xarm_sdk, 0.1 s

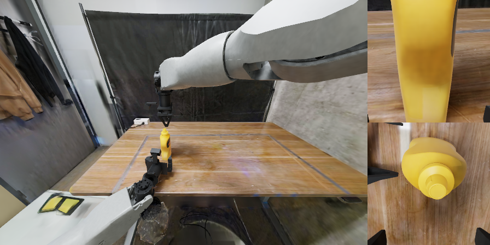R 647 155 246, 1 -1 -100, 100 5 1, 71. L 583 181 58, 98 -12 -14, -12 -99 0, 88. Base. Camera 149 60 483, 90 1 -44, 1 -100 0
right.set_servo_cartesian([646.8, 155.5, 245.6, 179.7, 0.4, 93.0])
right.set_gripper_position(669)
left.set_servo_cartesian([582.6, 181.2, 57.8, 179.8, -82.1, -7.0])
left.set_gripper_position(835)
base.move(0.0, 0.0, 0.0)

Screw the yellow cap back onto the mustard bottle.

right.set_servo_cartesian([646.3, 154.0, 248.3, 179.7, 0.4, 92.9])
right.set_gripper_position(685)
left.set_servo_cartesian([577.0, 180.0, 59.8, 178.9, -81.8, -6.2])
left.set_gripper_position(847)
